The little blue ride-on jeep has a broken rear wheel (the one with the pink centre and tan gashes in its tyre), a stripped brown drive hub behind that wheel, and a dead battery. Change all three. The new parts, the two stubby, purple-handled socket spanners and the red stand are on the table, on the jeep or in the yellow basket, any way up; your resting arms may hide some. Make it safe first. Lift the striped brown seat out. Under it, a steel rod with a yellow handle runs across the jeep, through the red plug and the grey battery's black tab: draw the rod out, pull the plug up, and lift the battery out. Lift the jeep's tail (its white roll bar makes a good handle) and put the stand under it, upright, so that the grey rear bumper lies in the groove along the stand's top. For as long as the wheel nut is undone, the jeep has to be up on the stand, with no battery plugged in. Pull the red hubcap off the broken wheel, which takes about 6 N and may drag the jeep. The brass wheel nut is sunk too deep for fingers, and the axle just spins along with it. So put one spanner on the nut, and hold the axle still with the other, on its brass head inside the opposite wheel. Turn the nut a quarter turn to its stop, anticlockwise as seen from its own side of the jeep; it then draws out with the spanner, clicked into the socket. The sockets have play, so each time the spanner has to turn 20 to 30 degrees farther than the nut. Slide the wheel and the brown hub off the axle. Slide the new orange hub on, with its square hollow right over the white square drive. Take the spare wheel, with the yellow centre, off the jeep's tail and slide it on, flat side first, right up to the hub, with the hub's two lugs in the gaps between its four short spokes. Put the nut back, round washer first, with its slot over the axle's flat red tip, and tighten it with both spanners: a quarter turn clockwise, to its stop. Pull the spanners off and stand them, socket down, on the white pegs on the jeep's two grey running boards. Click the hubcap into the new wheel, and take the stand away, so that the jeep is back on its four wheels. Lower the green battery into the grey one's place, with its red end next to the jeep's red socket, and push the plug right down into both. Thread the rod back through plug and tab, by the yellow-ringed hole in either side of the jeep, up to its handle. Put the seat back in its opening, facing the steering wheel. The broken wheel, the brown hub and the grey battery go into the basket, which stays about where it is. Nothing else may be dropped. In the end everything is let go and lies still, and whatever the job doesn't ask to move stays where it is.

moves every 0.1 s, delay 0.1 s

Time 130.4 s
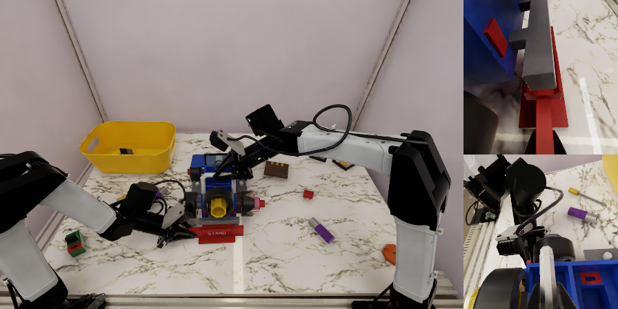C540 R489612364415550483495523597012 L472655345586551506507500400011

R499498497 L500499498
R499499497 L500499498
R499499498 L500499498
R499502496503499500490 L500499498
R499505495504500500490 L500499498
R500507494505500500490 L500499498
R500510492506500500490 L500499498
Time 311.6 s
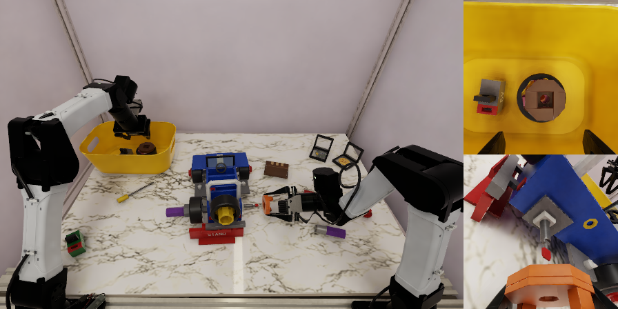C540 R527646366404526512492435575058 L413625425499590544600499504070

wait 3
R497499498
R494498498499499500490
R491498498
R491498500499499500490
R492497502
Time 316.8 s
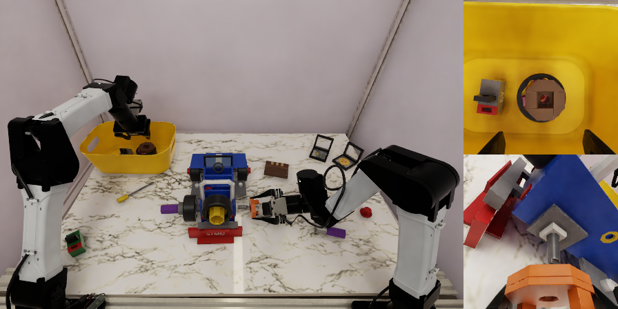C540 R516648365405529510490439579058 L413625425499590544600499504070

R481489499504499503490
R481489500504499503490
R480489500504498503490
R480489500504498503490
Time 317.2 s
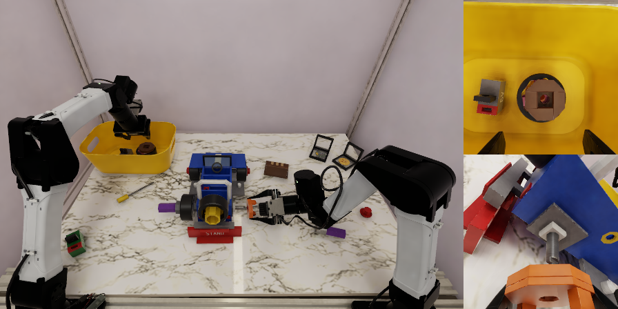C540 R514648364405529509489439579058 L413625425499590544600499504070

R481489501504499503490
R483489501504499503490
R486489502504500503490
R487489502504500503490
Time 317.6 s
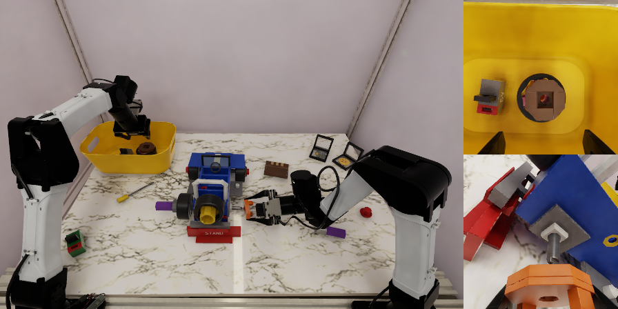C540 R512648363405529508489439579058 L413625425499590544600499504070

R488489502504500503490
R488489502504500503490
R489489503504500503490
R488489503505500503490
R489489503505500503490
R489489503505500503490
R489489503505500503490
R489489503505500503490
R489489503505500503490
R489489503504500503490
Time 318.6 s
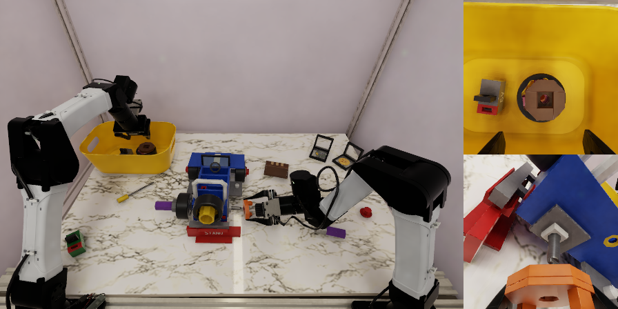C540 R511648363405529509489439579058 L413625425499590544600499504070

R491489503504500503490
R492489503504500503490
R494489504504500503490
R495490504504500503490
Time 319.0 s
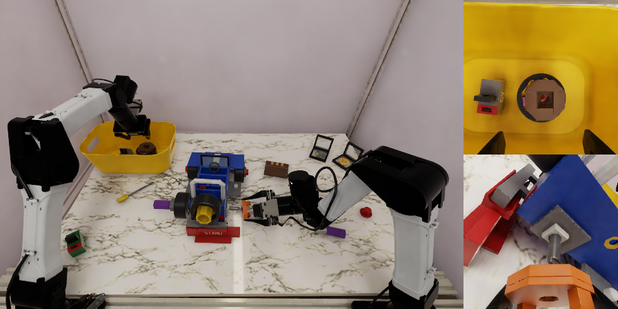C540 R510648363405529508489439578058 L413625425499590544600499504070

R495490504504500503490
R495490504504500503490
R495490504503500503490
R495490504503500503490
R495489504504500503490
R495489504504500503490
R495490504504500503490
R495490504504500503490
R499490502504504503490
R502490500504507503490
R503490500504508503490
R506490498503509503490
R509490497502509502490
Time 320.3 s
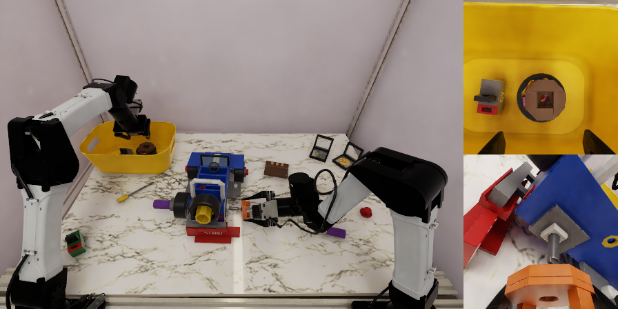C540 R510648363405528513492438578058 L413625425499590544600499504070

R510490496502508502490
R511490496502508502490
R511490496501508502490
R510490496501506502490
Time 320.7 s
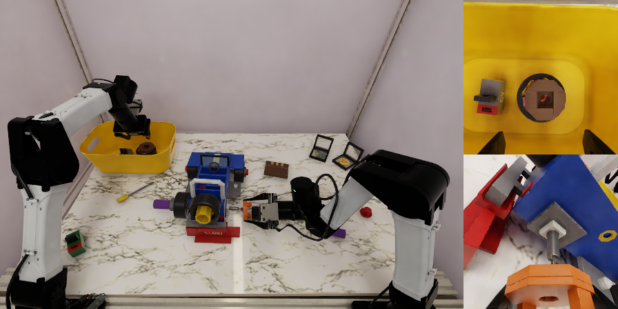C540 R511648362406528521499437578058 L413625425499590544600499504070

R510490497501505502490
R508490498502503502490
R507489498502502502490
R506489497502501502490
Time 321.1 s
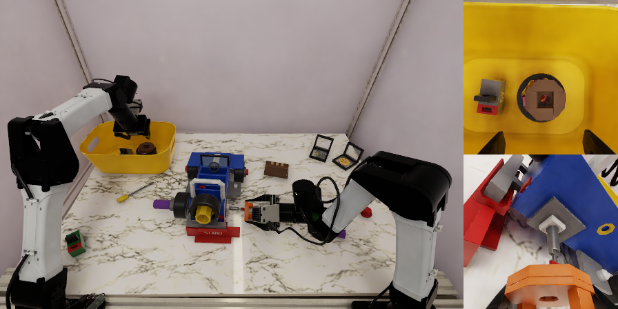C540 R512648362407529525502437578058 L413625425499590544600499504070

R506489496
R506489496
R506490496
R506490496
R506490496
R506490496
R506490496
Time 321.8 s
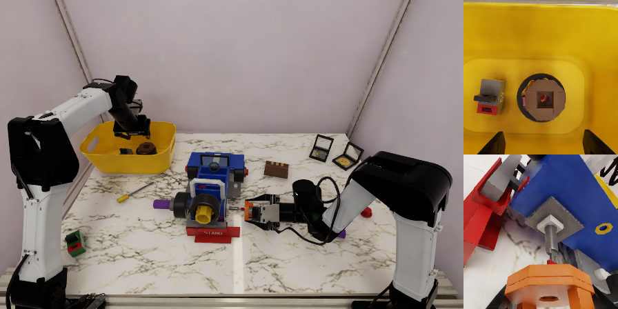C540 R512648362408528525502437578058 L413625425499590544600499504070

R505490497
R503493499
R502497500
R502501500
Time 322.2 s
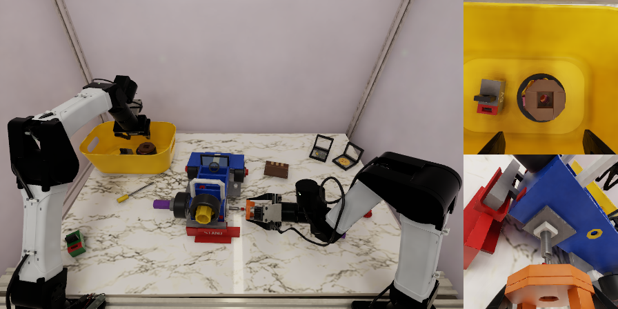C540 R513645361407526526503436576058 L413625425499590544600499504070

R502501500
R502502500
R502501500
R502501500
R502502500
R502502500
R502502500
R502501500
R502502500
R502502499
R502502499
R502502499
R501501499
R501501499
R498501500
R495501500499500501490
R493501501
R491501502
R488502503500501501490
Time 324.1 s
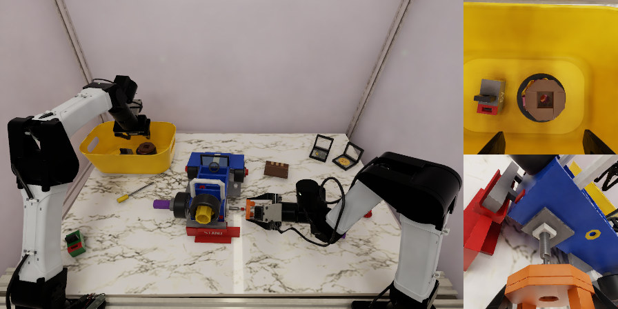C540 R512644361407525526504436577058 L413625425499590544600499504070

R485503504
R481502506
R480503507
R479504507
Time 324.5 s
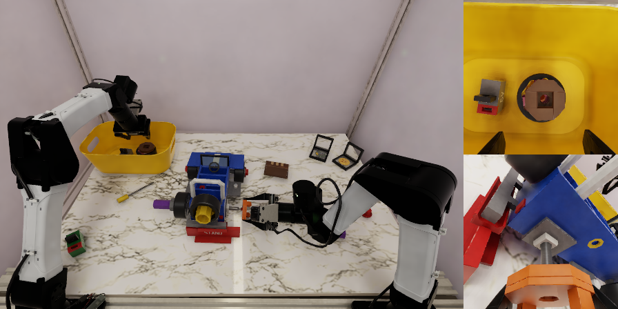C540 R510644361407525526505436577058 L413625425499590544600499504070

R475503506
R477502504
R480501503
R483502504
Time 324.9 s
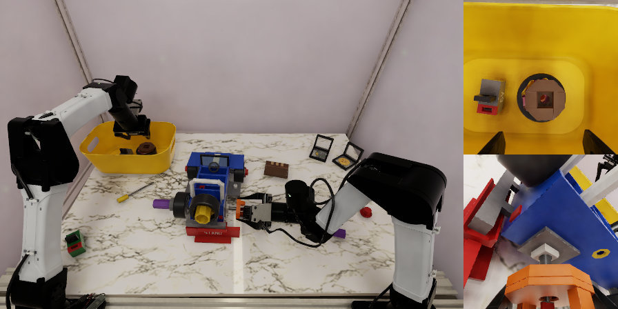C540 R505644362407525527505436576058 L413625425499590544600499504070

R484503503
R482501503
R483500503
R484500503
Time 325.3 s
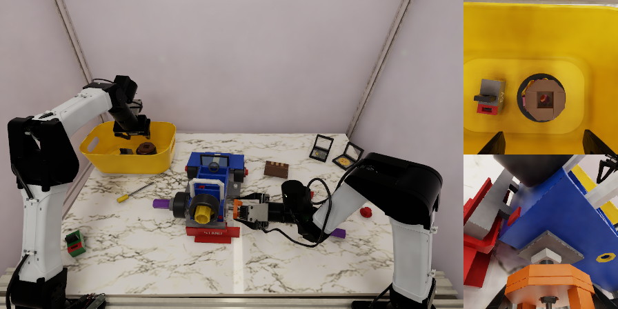C540 R503645362407526528505436577058 L413625425499590544600499504070

R485500503
R484499503
R485500503
R486499503
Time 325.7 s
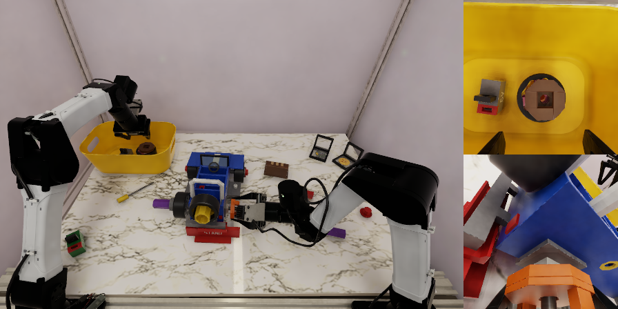C540 R501645362407526527505436577058 L413625425499590544600499504070

R488500502
R490499502
R491500502
R491500502
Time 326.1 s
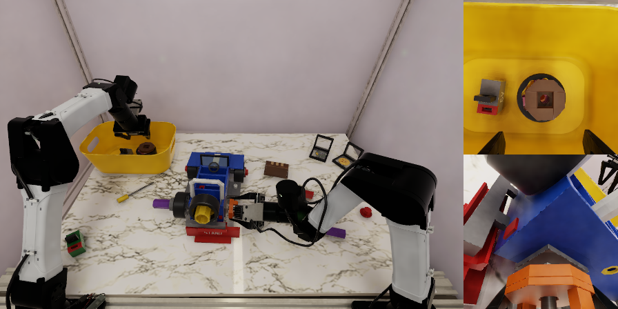C540 R500645362407526528505436577058 L413625425499590544600499504070

R491500502
R491500502
R491500502
R492499502
R496500502
R499500502
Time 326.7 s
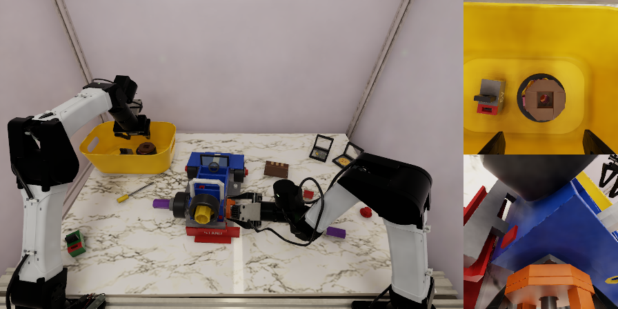C540 R498645362407525527504436577058 L413625425499590544600499504070

hold
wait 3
R499500501500501500514 L502494491500508500482
R499499501500501500514 L505487482500517500482
R500499501500501500514 L507482472501524500488
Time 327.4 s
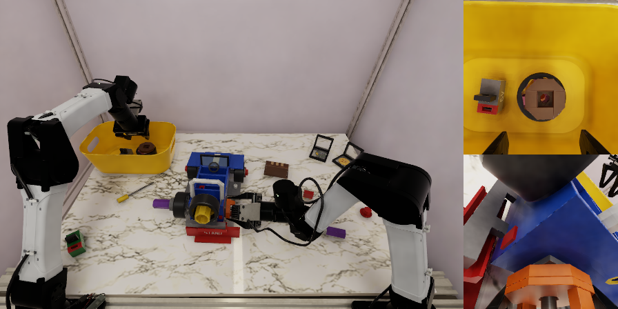C540 R497645363407525527505436577064 L413625424500590543600499502058

R501502500 L510476470503528500500
R516501498 L510478468505530499500
R528497499 L509483470506531499500
R536488494499500498500 L509491470506531499500
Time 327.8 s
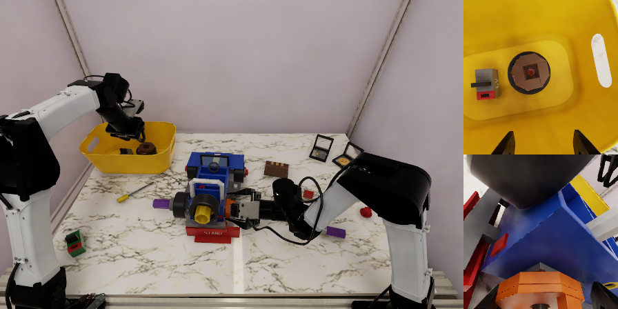C540 R498644363407524527505436576071 L415618411511590542597500476052

R540478489 L510493472507532499500
R529468480499497499500 L511495472509532498500
R519466472497496497500 L511495472510532498500
R511480469489498494500 L512496472511531498500
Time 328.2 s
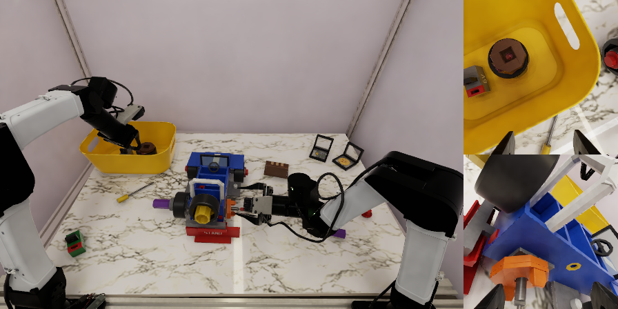C540 R505631361406519528509434574071 L417617399522589540587501451052

R509495471481502491500 L513497473512531498500
R507511473473505488500 L514500473513531498500
R507519479469510486500 L513502472513531497500
R508517486468514486500 L513504473514531497500
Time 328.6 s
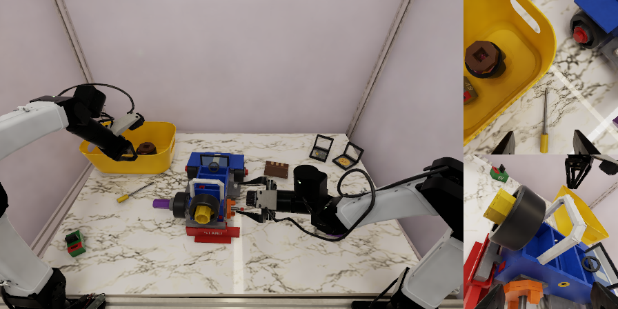C540 R505625354407526525507445583071 L419617388533585540571505430052

R507511489469516488500 L514504473515530497500
R507508490470517488500 L515506474516530497500
R508509490470518488500 L516508474517530497500
R508510489471519487500 L516509476518530496500
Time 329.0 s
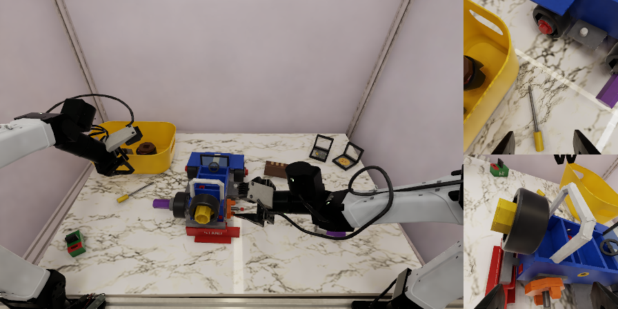C540 R504623352411537528513463592071 L421619379542581540554513417052

R509510488472520487500 L516511476518529496500
R510509488473521487500 L517513478518529496500
R512508488475522487500 L518514478519528496500
R513507488476523486500 L518515480520528496500
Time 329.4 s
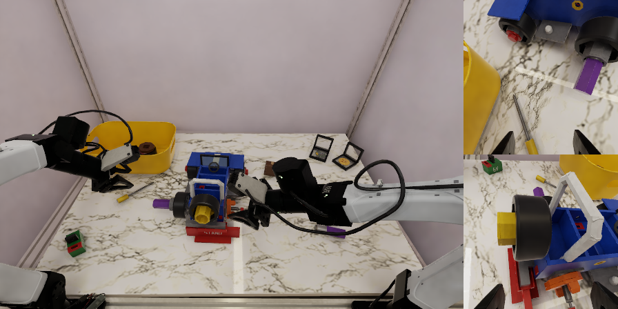C540 R501622348420552531528487595071 L424624369554575539530526408052

R513506487477524486500 L518516481520528495500
R513506487479526486500 L518516485520527495500
R514509488480527485500 L518517487520526495500
R515515488481528483500 L518517489519524495500
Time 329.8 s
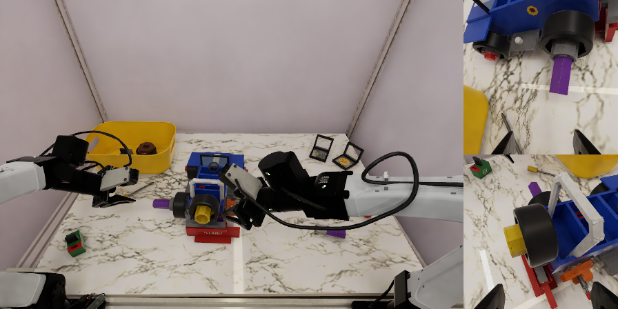C540 R499616344429561535545502589071 L428631362563569536509539409052

R516519489483529482500 L519516492519522495500
R517519488485530482500 L519512497515518494500
R518517488488531483500 L519510502512514495500
R518514489491532484500 L519507504508510495500
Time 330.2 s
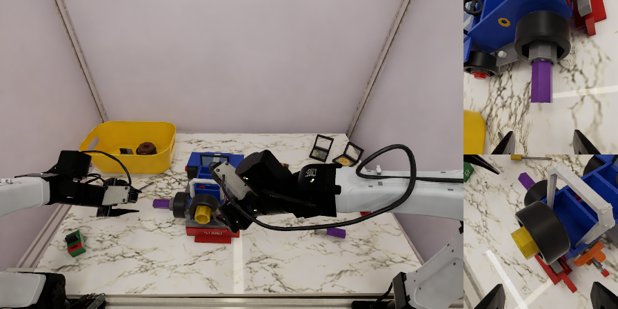C540 R496616339443572540565509576071 L431636360569563536497552415052

R519512490494532484500 L519509503504508495500
R519511491498532485500 L515508502501506495500
R520510492501532486500 L512507501499504496500
R521510492504531487500 L510506499498503496500
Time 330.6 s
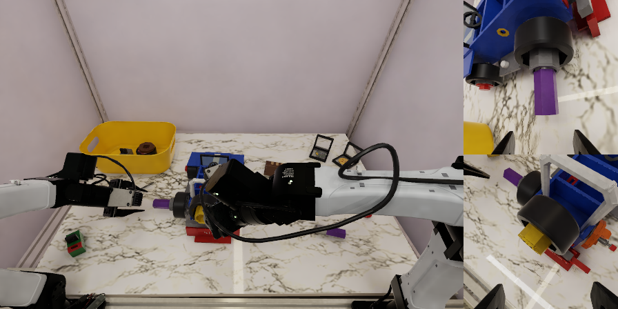C540 R492615334458577548582510556071 L434637362570561536493557418052

R521508494507531488500 L509505497497503496500
R521507495510530490500 L507506497496503496500
R520505496513529492500 L506507496496502496500
R520505497515527493500 L506507496496502496500
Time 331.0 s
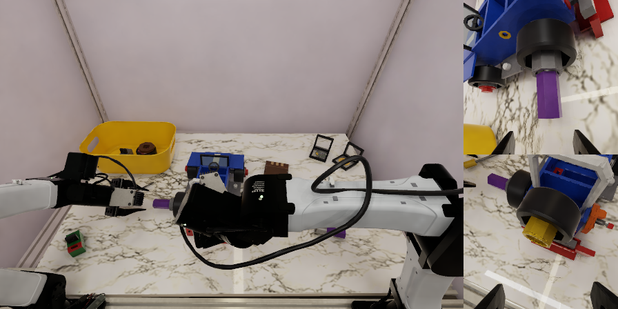C540 R490616329472576559594507534071 L434637362571560537493558419052

R519504499517526495500 L506507496496502496500
R519504503519523496500 L506506496496502496500
R519505505519521496500 L506506496496503496500
R520505511518517495500 L506506496496503497500
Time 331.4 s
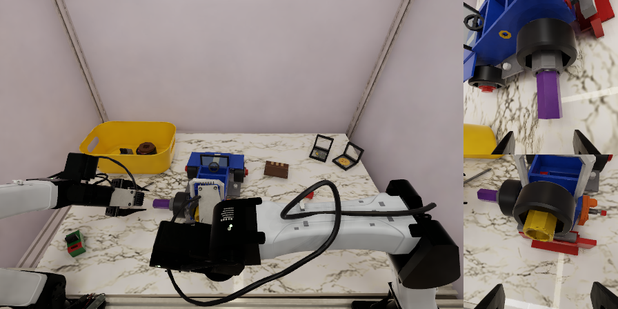C540 R488618326483568571598509515071 L434637362571560537493558419052

R519503514515513494500 L506505496496503497500
R520501515513509493500 L505504496497502497500
R519499515511506492500 L505503496497502497500
R518500516509504491500 L505503496497502497500
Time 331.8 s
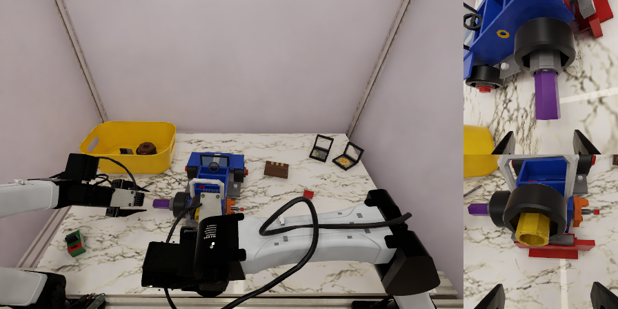C540 R488620327488563577599512506071 L434638362571560536493557418052

R518502517508503490500 L505503496497502497500
R517504516507502490500 L505503496497502497500
R517505514507501490500 L505503496497502497500
R518505514507501489500 L505503496497502497500
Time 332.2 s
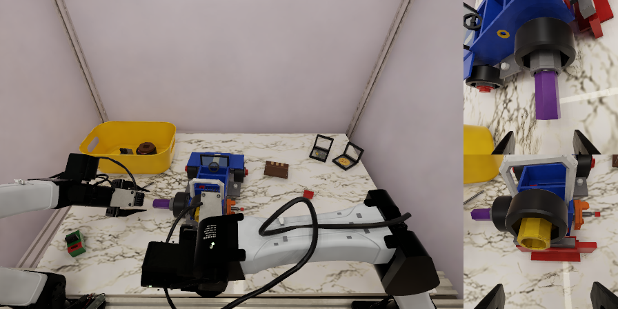C540 R487620327487562578599514505071 L434638362571560536494557418052

R520505514507501488500 L505503496497502497500
R520502513506501487500 L505503496497502498500
R521502512506501487500 L504503497498502498500
R522502512506501487500 L502502498
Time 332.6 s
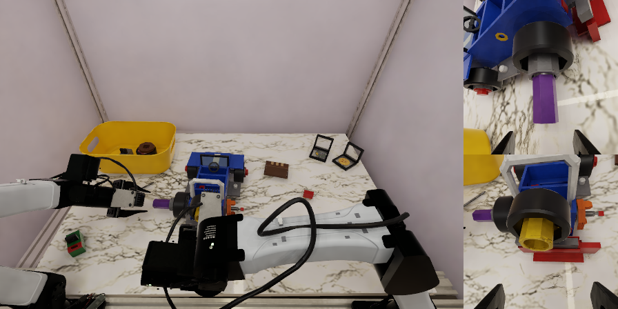C540 R487621328487562578599515505071 L436638361573559534493556417052

R522502512506501487500
R521502512506501487500
R521502512506501486500
R522502512506501486500
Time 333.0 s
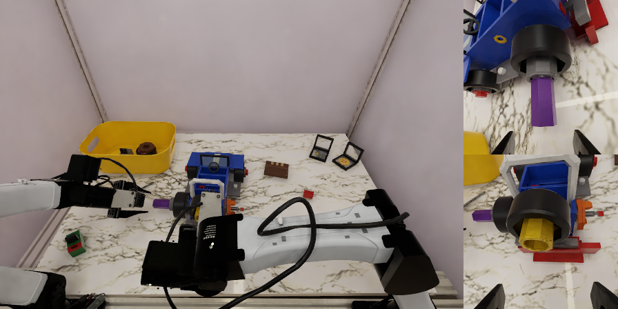C540 R487621328487562578599515505071 L436639361574559533493556417052

R521502511506501487500
R521502511506501487500
R521502512506501487500
R521502511506501487500
R500500500500500500500 L500500500
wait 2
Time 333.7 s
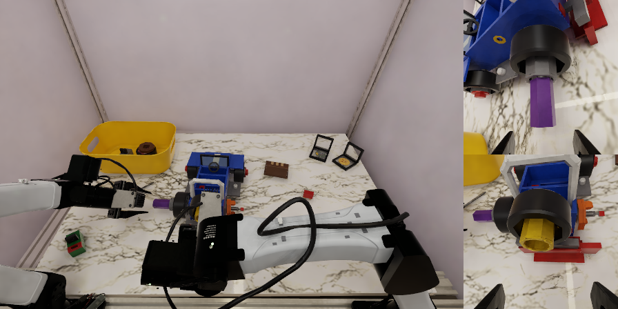C540 R486620328485562577598517505071 L436639361574559533493555417052

R508502504501501496500
R511504505502501493500
R512504504502501493500
R512504504502501493500
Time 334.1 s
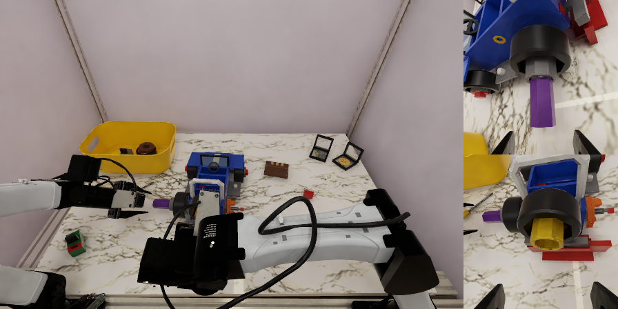C540 R484620328483562577598521505071 L436639361574559533493555417052

R512504504502501493500
R512504504502501493500
R512504504502501492500
R512504504502500493500
R511504504502500493500
R511503504502500493500
R510503503502500493500
R510503503502500493500 L499499502
R510503503502500493500 L499499503
R510503503502500493500 L499499502
R510503503502500493500 L499499502
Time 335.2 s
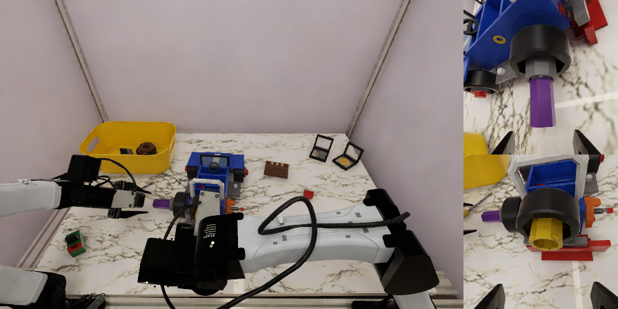C540 R484620328483562577598521505071 L436639361574559533493555417052

R510503503502500494500 L499499502
R508503503502500495500 L499499502
R506502502501500496500 L499499502
R505502502501500496500 L499499502
